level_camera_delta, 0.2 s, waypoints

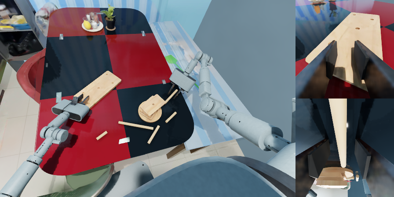R 288 794 547, -28 90 -34, 77 0 -64, 44. L -281 778 464, 22 44 87, 97 1 -24, 30. Base. Head -29 60. Camera 812, 12 84 53, 99 -14 0

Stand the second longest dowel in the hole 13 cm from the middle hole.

R500501499500501500456 L500500500500500500501 B500500500 E500500
